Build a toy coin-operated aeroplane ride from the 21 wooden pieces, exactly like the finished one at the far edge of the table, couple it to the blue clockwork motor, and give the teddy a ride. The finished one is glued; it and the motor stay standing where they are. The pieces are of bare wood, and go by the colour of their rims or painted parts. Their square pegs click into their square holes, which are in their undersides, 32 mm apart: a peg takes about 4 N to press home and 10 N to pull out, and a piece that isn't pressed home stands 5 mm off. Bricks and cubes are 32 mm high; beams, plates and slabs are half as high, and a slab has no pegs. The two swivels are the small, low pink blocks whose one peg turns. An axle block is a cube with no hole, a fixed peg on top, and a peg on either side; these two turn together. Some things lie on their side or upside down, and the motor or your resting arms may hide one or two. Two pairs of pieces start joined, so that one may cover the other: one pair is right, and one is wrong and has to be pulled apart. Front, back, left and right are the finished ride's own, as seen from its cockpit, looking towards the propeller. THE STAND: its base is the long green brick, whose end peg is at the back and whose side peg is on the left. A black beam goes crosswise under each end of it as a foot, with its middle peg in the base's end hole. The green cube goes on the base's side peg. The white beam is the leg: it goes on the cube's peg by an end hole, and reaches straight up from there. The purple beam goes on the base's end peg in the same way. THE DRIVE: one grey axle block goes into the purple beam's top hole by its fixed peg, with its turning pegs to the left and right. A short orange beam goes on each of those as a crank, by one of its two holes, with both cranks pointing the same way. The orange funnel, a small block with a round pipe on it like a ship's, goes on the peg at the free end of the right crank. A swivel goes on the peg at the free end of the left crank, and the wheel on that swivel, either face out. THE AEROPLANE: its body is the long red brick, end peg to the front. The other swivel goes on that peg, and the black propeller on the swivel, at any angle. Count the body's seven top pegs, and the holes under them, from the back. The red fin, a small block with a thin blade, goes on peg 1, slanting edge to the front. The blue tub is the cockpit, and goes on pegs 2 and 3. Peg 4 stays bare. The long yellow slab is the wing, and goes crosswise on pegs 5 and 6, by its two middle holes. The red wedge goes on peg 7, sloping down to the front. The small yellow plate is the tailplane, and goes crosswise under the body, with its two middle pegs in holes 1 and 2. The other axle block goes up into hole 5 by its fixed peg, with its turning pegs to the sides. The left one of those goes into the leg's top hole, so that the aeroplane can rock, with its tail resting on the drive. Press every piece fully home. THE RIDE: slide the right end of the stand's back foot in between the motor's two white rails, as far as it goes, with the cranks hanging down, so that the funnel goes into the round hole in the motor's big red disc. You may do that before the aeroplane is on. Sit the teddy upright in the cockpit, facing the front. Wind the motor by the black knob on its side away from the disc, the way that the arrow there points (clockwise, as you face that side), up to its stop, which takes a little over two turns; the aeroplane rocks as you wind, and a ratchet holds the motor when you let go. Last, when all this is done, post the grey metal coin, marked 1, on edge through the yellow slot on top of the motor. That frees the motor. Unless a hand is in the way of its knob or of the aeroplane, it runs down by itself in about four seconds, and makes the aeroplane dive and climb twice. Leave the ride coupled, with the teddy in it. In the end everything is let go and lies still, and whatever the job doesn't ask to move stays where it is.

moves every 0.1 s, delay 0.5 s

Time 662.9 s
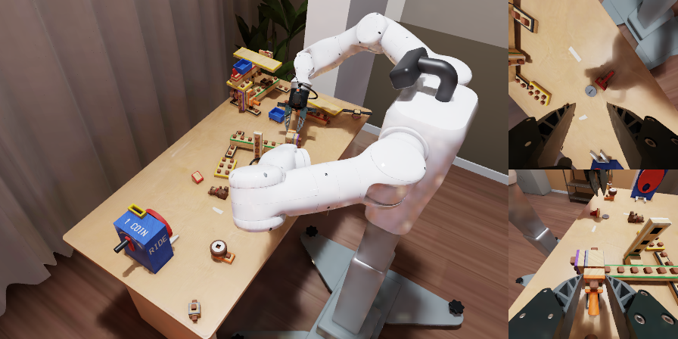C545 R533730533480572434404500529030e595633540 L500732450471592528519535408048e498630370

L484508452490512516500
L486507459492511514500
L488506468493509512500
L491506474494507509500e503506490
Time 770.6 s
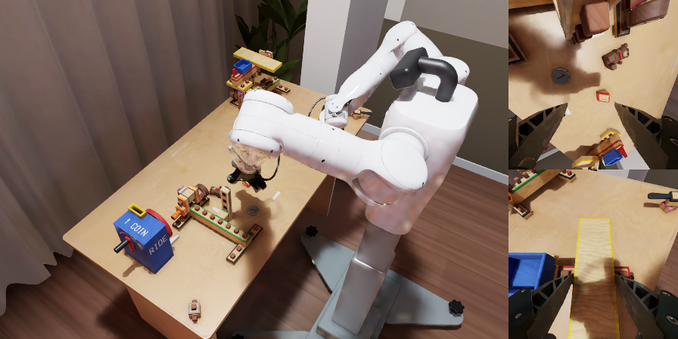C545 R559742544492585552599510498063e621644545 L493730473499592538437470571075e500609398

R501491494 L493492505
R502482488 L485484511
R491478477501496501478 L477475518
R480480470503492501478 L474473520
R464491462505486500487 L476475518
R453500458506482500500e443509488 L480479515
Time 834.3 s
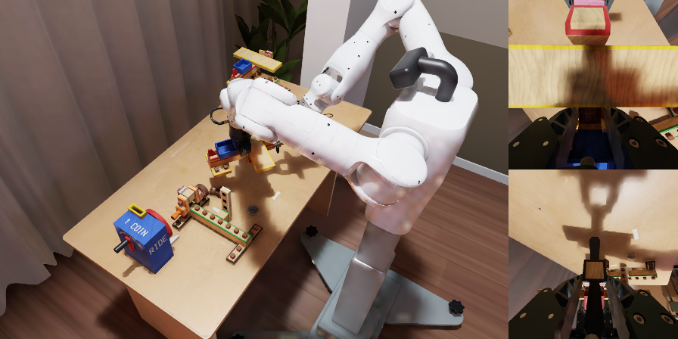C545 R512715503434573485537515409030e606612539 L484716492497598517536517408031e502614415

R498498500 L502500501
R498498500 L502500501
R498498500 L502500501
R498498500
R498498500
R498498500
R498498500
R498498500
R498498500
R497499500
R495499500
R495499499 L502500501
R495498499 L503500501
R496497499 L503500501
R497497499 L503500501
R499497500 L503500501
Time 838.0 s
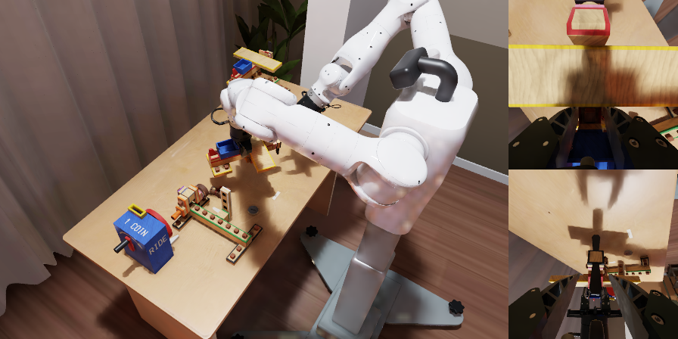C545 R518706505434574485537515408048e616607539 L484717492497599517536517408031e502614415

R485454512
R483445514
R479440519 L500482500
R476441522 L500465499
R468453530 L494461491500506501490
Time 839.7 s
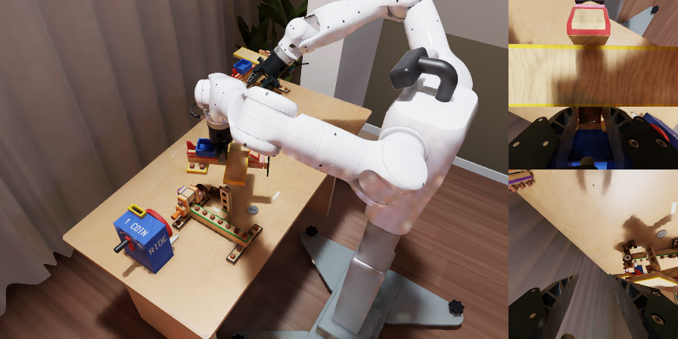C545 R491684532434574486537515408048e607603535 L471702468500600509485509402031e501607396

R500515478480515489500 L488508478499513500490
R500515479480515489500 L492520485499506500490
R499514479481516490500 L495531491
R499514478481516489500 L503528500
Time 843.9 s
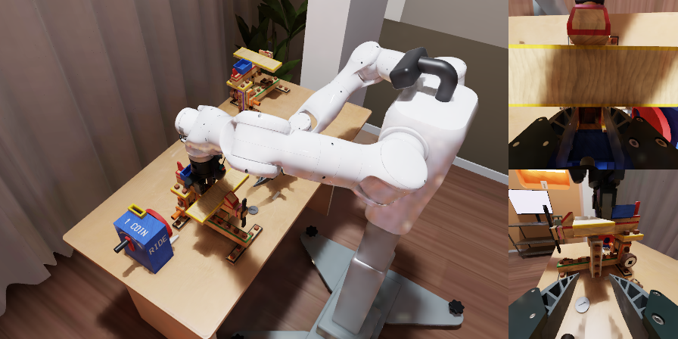C545 R490724465430530435432502573049e592658535 L459714447500600501442501419031e498613387

R495501497
hold
hold
hold
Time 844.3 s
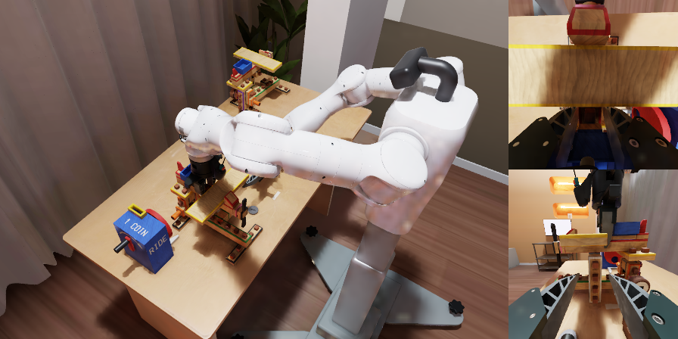C545 R482722462440506420420502560049e582670523 L459714447500600501442501419031e498613387

R494500492
R488501483
R487500479
R489500481
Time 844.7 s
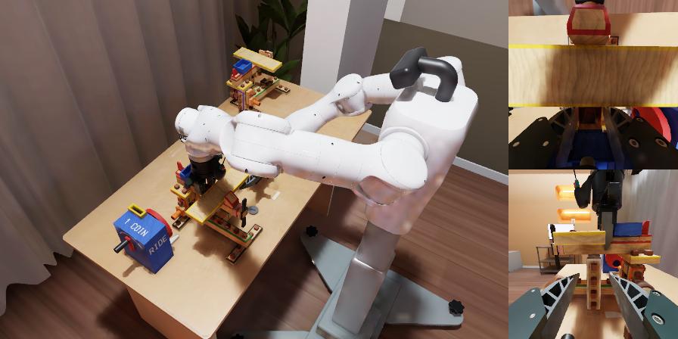C545 R479722460442500418418501557049e578674516 L459714447500600501442501419031e498613387

R491500487
R493501490
R496501494
R498501497
R499501499501500500460
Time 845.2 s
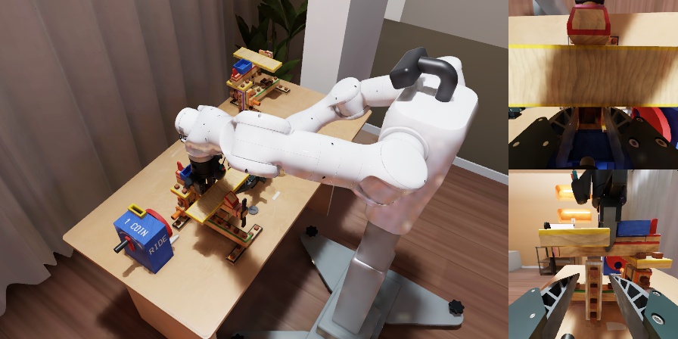C545 R475722454443499418418501557049e575675512 L459714447500600501442501419031e498613387

R499500500501500500460
R500500500501500500464
R500500500500500500470
R500500500500500500470
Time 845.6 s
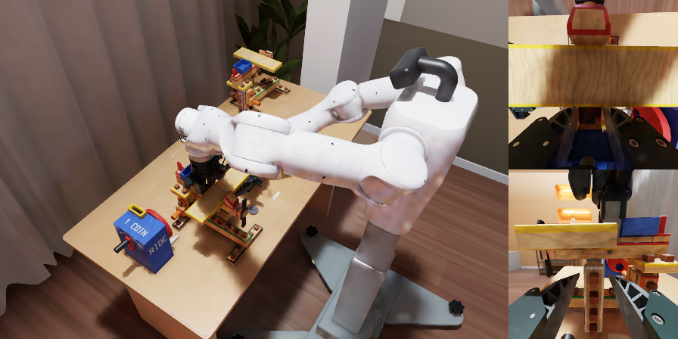C545 R473722451443499418418500557049e573676509 L459714447500600501442501419031e498613387

R500500500500500500470
hold
hold
hold
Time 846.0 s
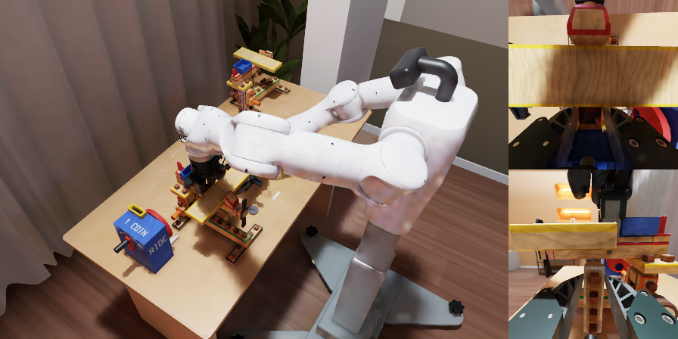C545 R473722451442500418418500558031e573676509 L459714447500600501442501419031e498613387

hold
L501501503499500499490
L502501505498499498490
L502501504
L502501502
L502501501
L502501502
L503501502
L503501502e502494507
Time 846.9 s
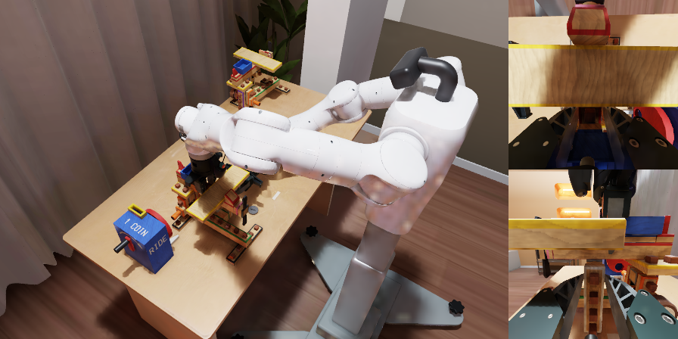C545 R473722451442500418418500558031e573676509 L460714448501600500442501418031e498612389

L502501501e502494507
L501500501
L502500502
L503500502
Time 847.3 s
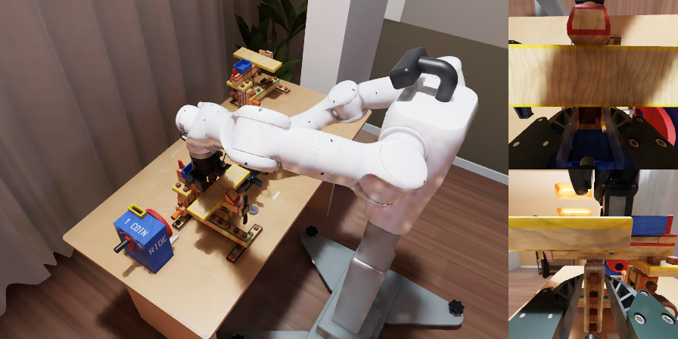C545 R473722451442500418418500558031e573676509 L460714449501600500443500418031e498612391

L503500502
L503500502
L502500501
hold
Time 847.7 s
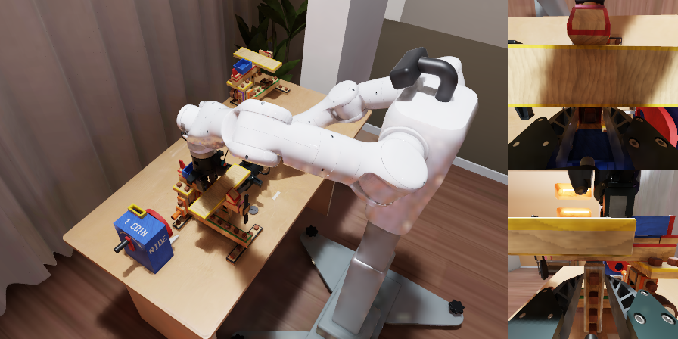C545 R473722451442500418418500558031e573676509 L461714450501600499443500418031e499611393

hold
L501500501
L502500502
L502500503
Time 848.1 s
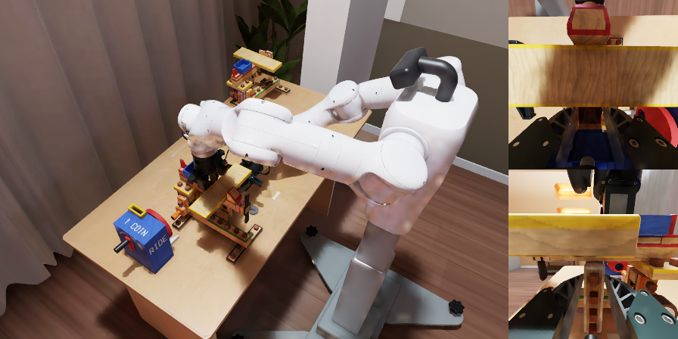C545 R473722451442500418418500558031e573676509 L461714450501600499443500418031e499610393

L502500504
L503500504
L503501505
L504501506
L504501506
L503501505
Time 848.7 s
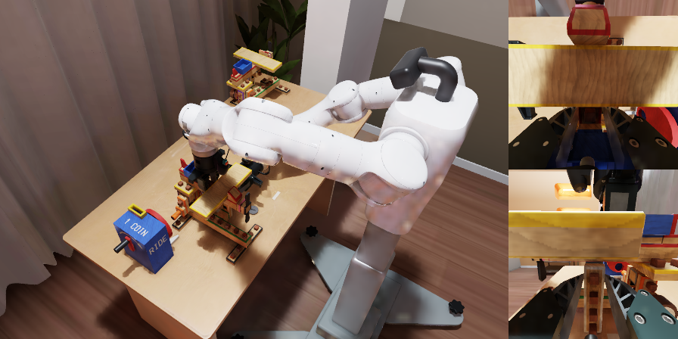C545 R473722451442500418418500558031e573676509 L462714451501600499443500418031e499610394

L503500504e502496505
L503500503e502496504
L502500502
L502501502
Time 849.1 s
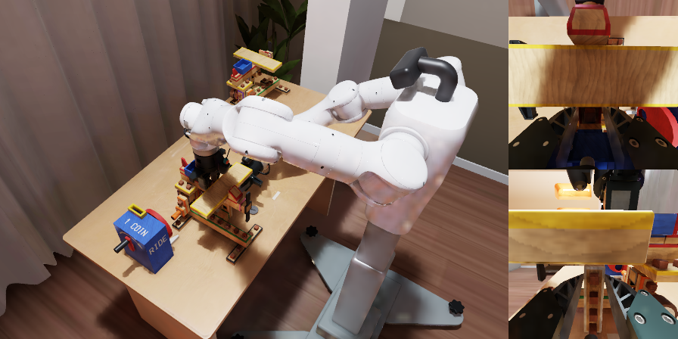C545 R473722451442500418418500558031e573676509 L462714452501600498443499418031e499610395

L502500502
L501500502
L501500502
L501500502
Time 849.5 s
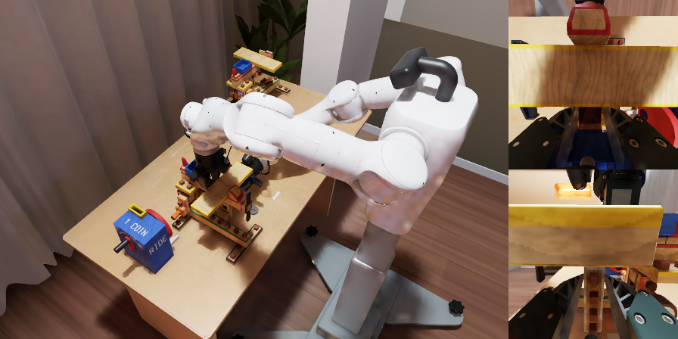C545 R473722451442500418418500558031e573676509 L462714452501600499443499418031e500609396

L501500502
L501500502
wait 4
L502500502
L502500503
L503500504
L503500504
L503500504
L503500503
L502500502
L501500500
L500500499
L499500498
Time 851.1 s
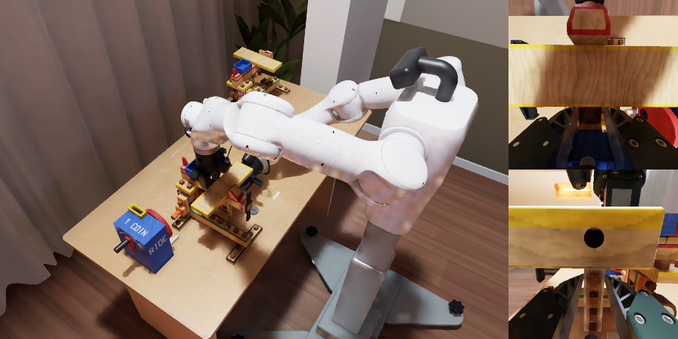C545 R473722451442500418418500558031e573676509 L462714452500600498443499418031e500609396

L499500498499500498490e502498507
L498501498497500497490e501499512
L497502497496500496490
L497502497497500496490
L497502498497500496490
L497502498497500496490
L497501498497500498490
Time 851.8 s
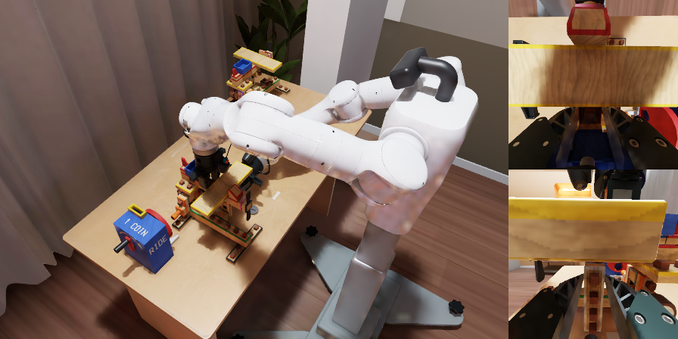C545 R473722451442500418418500558031e573676509 L462715452503600499443500418031e500609397

L498500498
L498500497e500500500
L498500497e497504492
L498500498
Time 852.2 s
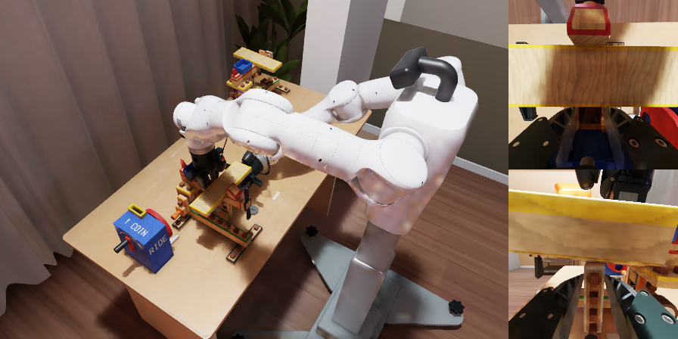C545 R473722451442500418418500558031e573676509 L462715452509599495443501418031e500611402

L498500498
L498500498e497503494
L498499498e495506488
L499500498e494507487
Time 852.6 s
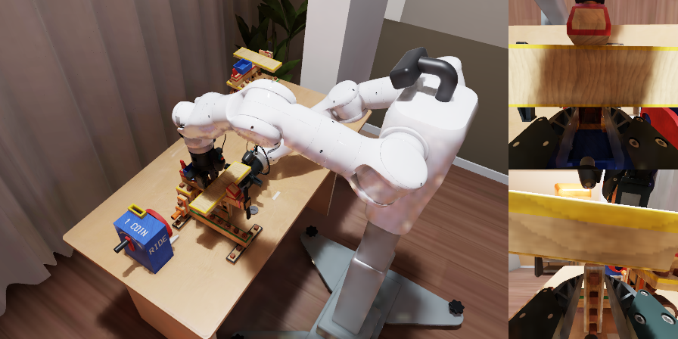C545 R473722451442500418418500558031e573676509 L462715452509599493443500418031e501609407

L499500498e494506487
Le494506487
Le494507487
Le494507486
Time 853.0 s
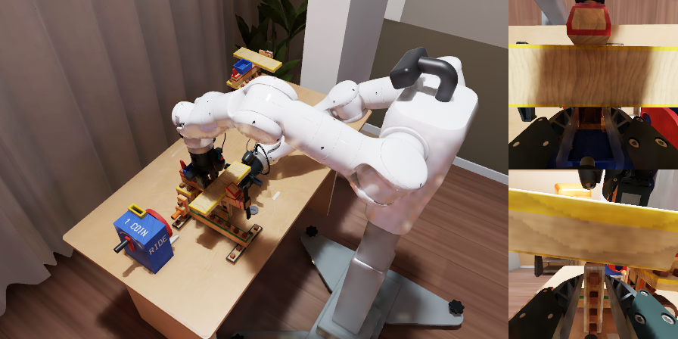C545 R473722451442500418418500558030e573676509 L462715452510599493443500418031e502609408

Le494507486
Le494507486
L500500500
L501500501
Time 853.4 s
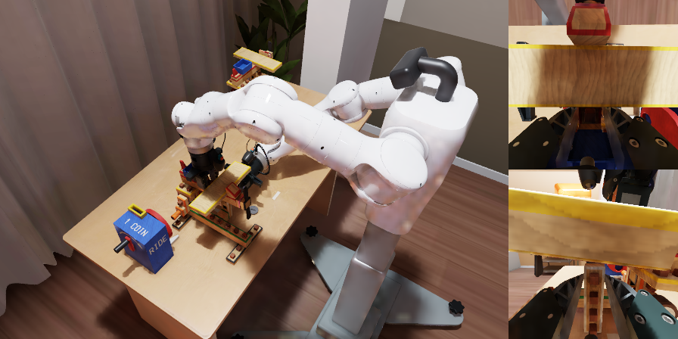C545 R473722451442500418418500558030e573676509 L462715452510599493443500418031e502609408

R500501500500500500520 L501500501500500500514
R500500500500500500520 L501500501501500500509
R500500500500500500517 L501500501501500500507
L501499502
L501499502
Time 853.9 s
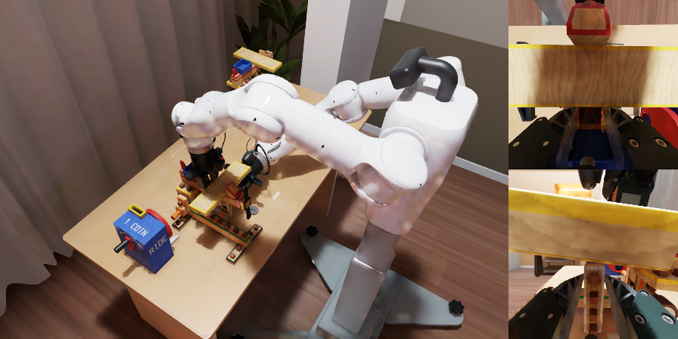C545 R473722451442500418418500558030e573676509 L462715452510599493443500418031e502608409

L501499502
L501499502
R503500506 L501498501502500502500
R506499511 L500496501503500504500
